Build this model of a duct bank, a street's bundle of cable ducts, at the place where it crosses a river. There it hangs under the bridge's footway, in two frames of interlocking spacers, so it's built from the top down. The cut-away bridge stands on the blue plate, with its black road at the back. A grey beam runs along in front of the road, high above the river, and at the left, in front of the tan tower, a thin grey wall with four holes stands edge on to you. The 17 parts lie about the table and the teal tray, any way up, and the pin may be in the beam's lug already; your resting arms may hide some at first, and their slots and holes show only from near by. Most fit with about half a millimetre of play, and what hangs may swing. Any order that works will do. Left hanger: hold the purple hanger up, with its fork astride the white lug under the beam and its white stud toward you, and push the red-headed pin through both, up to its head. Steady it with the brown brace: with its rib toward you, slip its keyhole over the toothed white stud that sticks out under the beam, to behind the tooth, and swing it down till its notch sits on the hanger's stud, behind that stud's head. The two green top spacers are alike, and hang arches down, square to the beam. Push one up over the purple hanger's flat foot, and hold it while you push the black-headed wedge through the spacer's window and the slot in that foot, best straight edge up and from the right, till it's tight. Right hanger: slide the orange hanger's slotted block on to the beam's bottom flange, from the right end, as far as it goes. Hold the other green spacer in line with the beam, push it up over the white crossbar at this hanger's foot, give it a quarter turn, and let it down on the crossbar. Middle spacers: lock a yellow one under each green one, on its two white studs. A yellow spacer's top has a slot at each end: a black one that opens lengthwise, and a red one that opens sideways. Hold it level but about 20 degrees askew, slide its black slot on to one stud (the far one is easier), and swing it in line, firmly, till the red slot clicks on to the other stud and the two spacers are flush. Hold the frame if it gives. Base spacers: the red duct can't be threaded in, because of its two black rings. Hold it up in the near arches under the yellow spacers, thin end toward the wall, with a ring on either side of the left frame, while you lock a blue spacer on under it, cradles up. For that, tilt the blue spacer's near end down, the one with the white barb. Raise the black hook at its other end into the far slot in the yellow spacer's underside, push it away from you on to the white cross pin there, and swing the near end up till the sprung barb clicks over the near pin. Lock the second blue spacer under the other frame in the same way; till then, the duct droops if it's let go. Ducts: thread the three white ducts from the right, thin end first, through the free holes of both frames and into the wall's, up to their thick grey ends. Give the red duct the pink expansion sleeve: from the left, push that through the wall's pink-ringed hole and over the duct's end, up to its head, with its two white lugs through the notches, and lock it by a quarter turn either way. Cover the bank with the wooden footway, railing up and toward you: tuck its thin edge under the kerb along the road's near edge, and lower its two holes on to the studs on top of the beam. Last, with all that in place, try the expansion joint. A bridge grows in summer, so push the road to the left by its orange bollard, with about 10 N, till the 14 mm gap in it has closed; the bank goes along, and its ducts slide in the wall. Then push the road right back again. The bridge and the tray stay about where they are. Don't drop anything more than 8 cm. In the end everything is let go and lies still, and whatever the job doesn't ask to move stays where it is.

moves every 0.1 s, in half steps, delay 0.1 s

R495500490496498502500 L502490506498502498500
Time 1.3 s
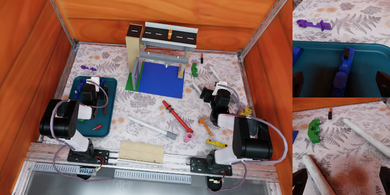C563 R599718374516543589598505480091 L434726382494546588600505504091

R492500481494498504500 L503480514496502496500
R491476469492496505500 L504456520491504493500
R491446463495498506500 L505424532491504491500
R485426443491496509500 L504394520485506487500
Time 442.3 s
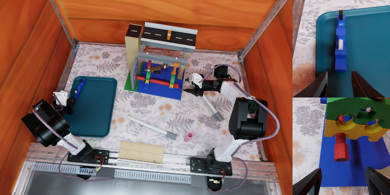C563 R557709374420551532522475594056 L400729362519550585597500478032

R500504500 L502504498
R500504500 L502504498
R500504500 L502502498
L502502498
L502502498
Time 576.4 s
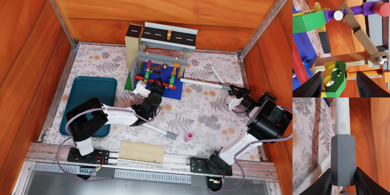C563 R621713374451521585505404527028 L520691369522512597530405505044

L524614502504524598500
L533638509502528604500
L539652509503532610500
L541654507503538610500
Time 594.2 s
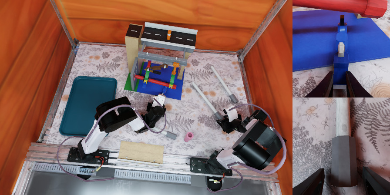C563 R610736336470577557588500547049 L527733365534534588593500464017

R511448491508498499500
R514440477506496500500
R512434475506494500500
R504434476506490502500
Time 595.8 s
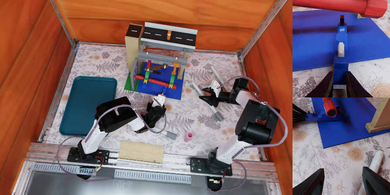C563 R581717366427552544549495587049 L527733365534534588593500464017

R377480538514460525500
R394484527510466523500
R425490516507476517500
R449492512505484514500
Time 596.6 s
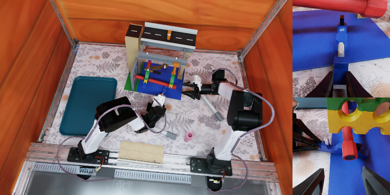C563 R555716373410537524523494597049 L527733365534534588593500464017

R489494507502496506500
R488496505502496506500
R490496505502496504500
R494496504
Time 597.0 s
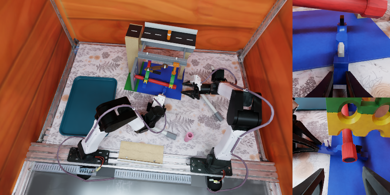C563 R555715373410536524523493597049 L527733365534534588593500464017

R498496504
hold
hold
hold
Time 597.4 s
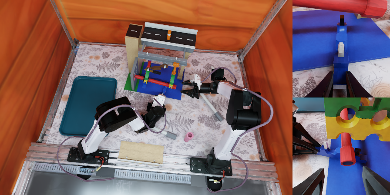C563 R554715374409535523522492597049 L527733365534534588593500464017

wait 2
R500502498
R498504500
R496504502500500502500
R494506504
R493508507498498502500
R493506507
R493504509
R493502507500498504500
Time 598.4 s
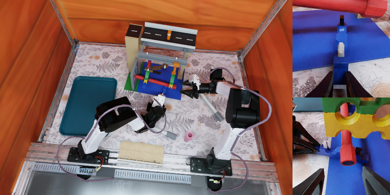C563 R553717374409534522521494598049 L527733365534534588593500464017

R493502509
R493502511
R491502511
R491500513
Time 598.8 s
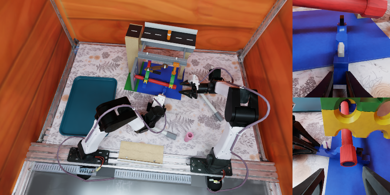C563 R552718375408533521520494598049 L527733365534534588593500464017

R491500513502500504500
R493502513
R495502512
R493500511500498502500
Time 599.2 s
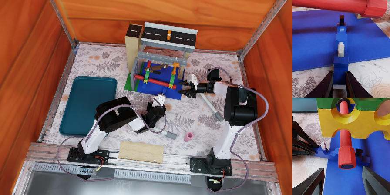C563 R550718376408533520519494598049 L527733365534534588593500464017

R495508506498500500500
R494518498496502498500
R496518494494502496500
R496518494496502496500
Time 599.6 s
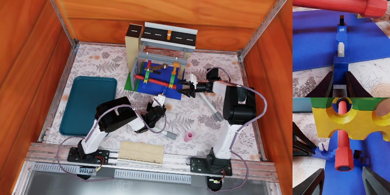C563 R550719377407532520519494598049 L527733365534534588593500464017

R496518494494502496500
R496520496494504496500
R496520496494504496500
R496520496496504496500
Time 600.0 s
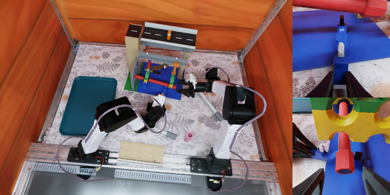C563 R548719377407532519518494598049 L527733365534534588593500464017

R496522494496504496500
R496524494494504496500
R496526494494504496500
R498526494494504496500
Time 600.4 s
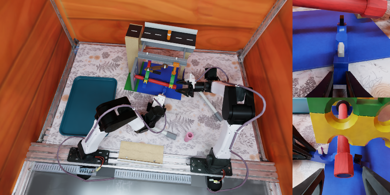C563 R547719378407531519518493598049 L527733365534534588593500464017

R498526494494504496500
R497526492494506496500
R495526492494504495500
R495524492494504495500
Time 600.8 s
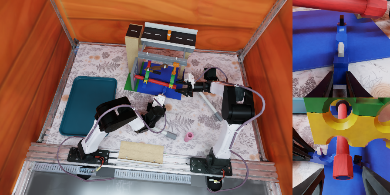C563 R547719378407531519518493598049 L527733365534534588593500464017

R496522496496504494500
R498522498496506494500
R498520500496506494500
R498520500496506496500
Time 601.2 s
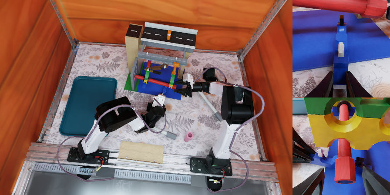C563 R545719378407531519518494598049 L527733365534534588593500464017

R496518500496504496500
R496516500498504496500
R496516500
R496512502498504498500
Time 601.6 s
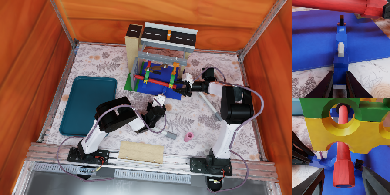C563 R544719378406530519518494598049 L527733365534534588593500464017

R500512502
R502514500
R502514498
R502514498
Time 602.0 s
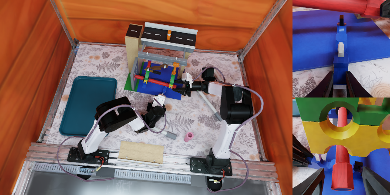C563 R543719379406530519518493598049 L527733365534534588593500464017

R502516498
R502516496
R502514496
R502510498
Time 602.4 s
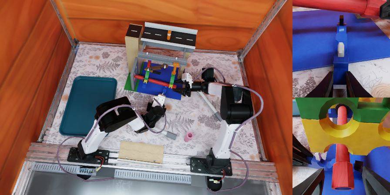C563 R543719379407530519519494598049 L527733365534534588593500464017

R502506500
hold
hold
hold
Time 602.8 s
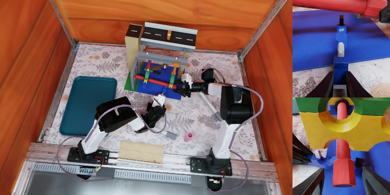C563 R544720378407531520519494598049 L527733365534534588593500464017

hold
R500500500500500500460
R500500500500500500460
R500500500500500500470
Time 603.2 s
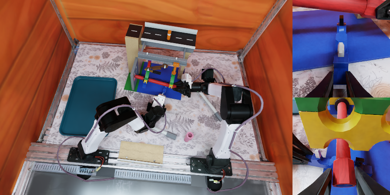C563 R544720378407531520519494598028 L527733365534534588593500464017

R500500500500500500475
R500498500500500500475
R500500500500500500475
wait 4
R506486502502500498490
R512472503504502496490
R518468501501502492490
R522462498501504488490
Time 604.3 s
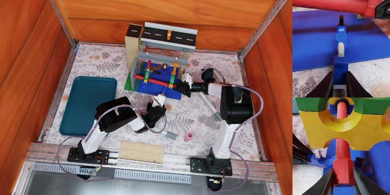C563 R544720378407531520519494598025 L527733365534534588593500464017

R524460494503504484490
R526458494503504482490
R526460498503504482490
R526464500502504480490
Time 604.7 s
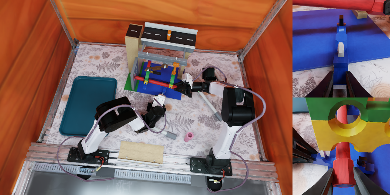C563 R545718377409536519519496598025 L527733365534534588593500464017

R520466498500504480490
R516466497500502478490
R514472497498502478490
R514476497498502478490
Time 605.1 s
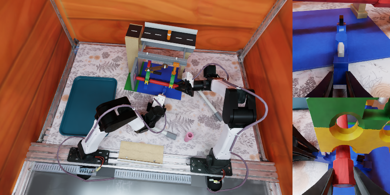C563 R546716376411542519519496598025 L527733365534534588593500464017

R514480497499502482490
R514484495499502486490
R512484497501502488490
R510484497501502488490
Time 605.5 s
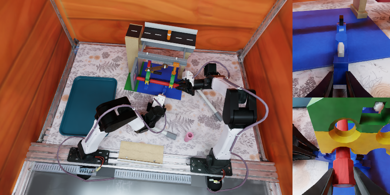C563 R547715376412544519519496598025 L527733365534534588593500464018

R510484497501502488490
R510488497501502490490
R506492498500502494490
R504498498
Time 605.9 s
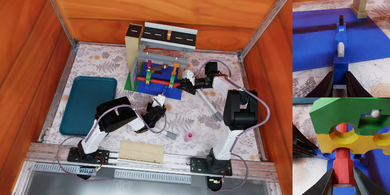C563 R548713377415548520520494598025 L527733365534534588593500464018

hold
hold
hold
hold
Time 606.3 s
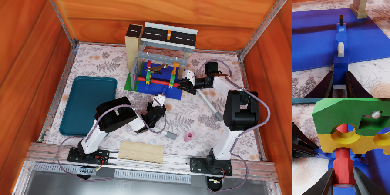C563 R548713376415549520520495598025 L527733365534534588593500464018

L508506499498496504490
L516514497498494506490
L529510492496486506490
L529516488497480510490
L521524488497474512490
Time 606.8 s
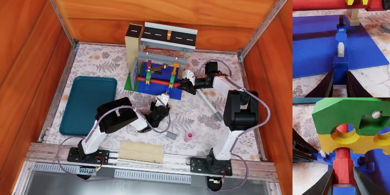C563 R548713376415549520520495598025 L533729364535531588593497464018

L511528493497472514490
L491522511505474512490
L480510526515478507490
L470512530519482507490
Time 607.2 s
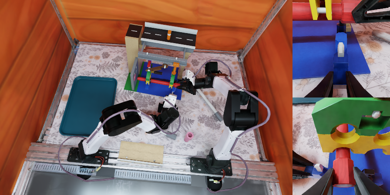C563 R548713376415549520520495598025 L541726363530529591595495470018

L476510528522486504490
L480506530522488502490
L478504530520488502490
L476502528518490503490
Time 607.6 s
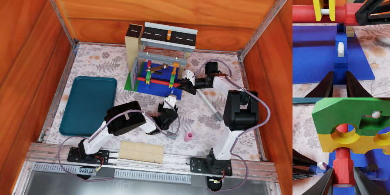C563 R548713376415549520520495598025 L540727365528520594596497473018

L478502524512490503490
L479504518508492503490
L481512514504492506490
L481518514503492508490
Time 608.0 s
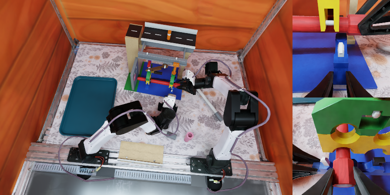C563 R548713376415549520520495598025 L540725367527514595596496473018

L479524514501492510490
L479526512499492510490
L481522512499492510490
L487512507498494506490
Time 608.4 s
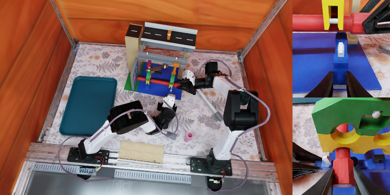C563 R548713376415549520520495598025 L539725368526513596597497474018

L494508502
L498506500
L500506498
L500506498
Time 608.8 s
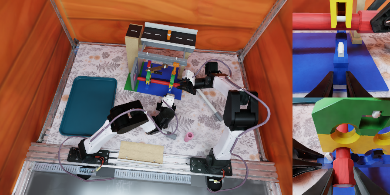C563 R548713376415549520520495598025 L538726369523513596597498477018

L502506498
L502506498
L502504498
hold
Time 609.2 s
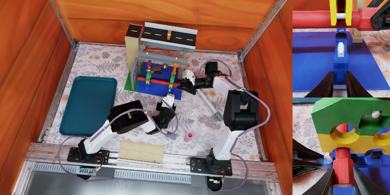C563 R548713376415549520520495598025 L537727369523514596597500477018

hold
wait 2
L504490496
L505484494502500500490
L504484494
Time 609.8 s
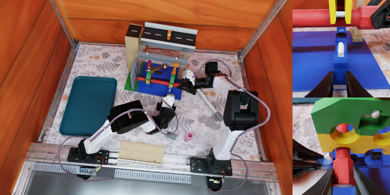C563 R548713376415549520520495598025 L537727369523515596597500477018

L504482498
L502484498
L504484498
L502484498
L504484498
L504484498
L504484498
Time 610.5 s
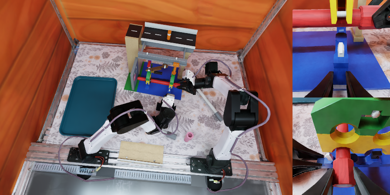C563 R548713376415549520520495598025 L537727369522515597598501478018

L504484498
L504486498
L504486498
L502486500
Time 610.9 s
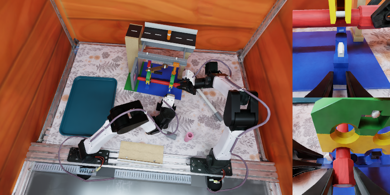C563 R548713376415549520520495598025 L537727368522515596597502478018

L500486500
L500490500
L500496500
hold
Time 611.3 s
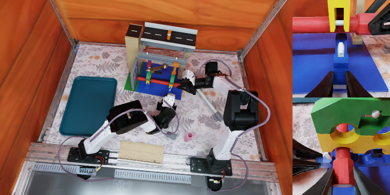C563 R548713376415549520520495598025 L538725368522514597597500478018

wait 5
L500504500502500500490
hold
hold
L500502500
hold
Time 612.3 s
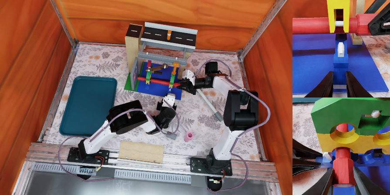C563 R548713376415549520520495598025 L538725368522514597597501478018

L500502500
L500502500
L498504500
L498506500
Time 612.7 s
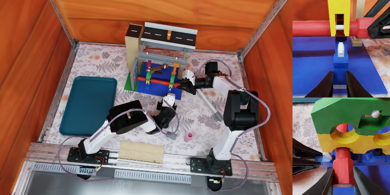C563 R548713376415549520520495598025 L538724369522512597597500478018

L498506500
L498506500
L498504500
L498504500
hold
L498502500
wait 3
L498500500
hold
L498498500
hold
hold
L500498500
L500496500
L500496500
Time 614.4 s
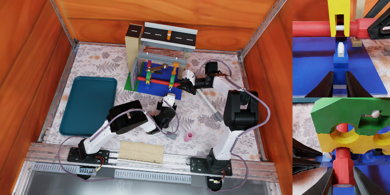C563 R548713376415549520520495598025 L538724369522512597597500478018

L500494500
L500492500
L500490500
L500490500
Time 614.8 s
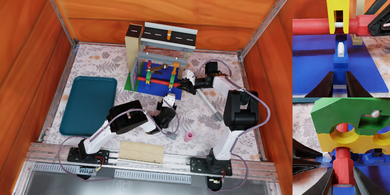C563 R548713376415549520520495598025 L538725369522513597597501478018

L500490500
L500492500
L500496500
hold
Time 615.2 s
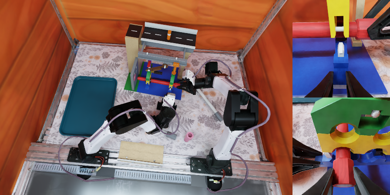C563 R548713376415549520520495598025 L538724369522513597597501478018

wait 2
L500496500
L500492500
L500486500
L500484500
L500486500
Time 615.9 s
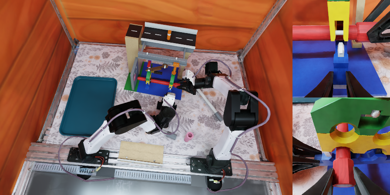C563 R548713376415549520520495598025 L538722369522512597597500478018

L500490500
L502494500
L502494500
L500494502
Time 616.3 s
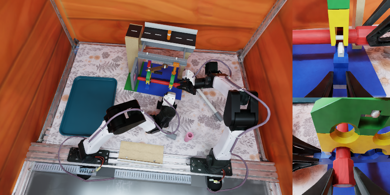C563 R548713376415549520520495598025 L537721368522513597597501478018

L498494506
L505496510
L511498511
L515498513500504498490
L513498517
L510496521502500498490
L508494523
L508494521
L507498517
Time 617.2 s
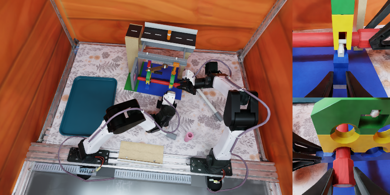C563 R548713376415549520520495598025 L537721370521513597598501478018

L509498515
L511498513
L511498513
L511498513
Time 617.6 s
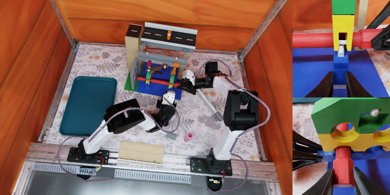C563 R548713376415549520520495598025 L537721370521513597598501479018

L509500511
L508502505
L506502505
L506502504
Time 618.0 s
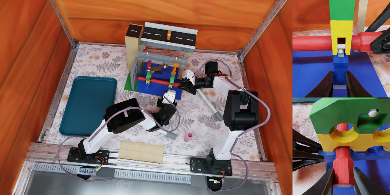C563 R548713377415549521520494598025 L537720371521513597598501478018

L504502502
R498500496
R496500496
R496500494
